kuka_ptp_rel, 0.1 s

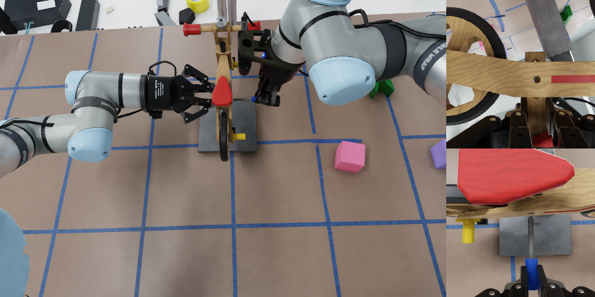R joints 100 -74 94 -116 -77 -79, 573 -77 209, 6 25 -97, 100 -3 5, 12. L joints -87 -113 -112 -45 14 -70, 567 13 228, 6 -97 -24, 94 -3 33, 20. Camera 179 -17 801, 41 4 -91, -2 -100 -6

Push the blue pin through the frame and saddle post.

R: PTP_REL {A1 0.11, A2 0.07, A3 -0.06, A4 -0.04, A5 -0.01, A6 0.11}
R: GRIP(0.0)
L: GRIP(0.0)
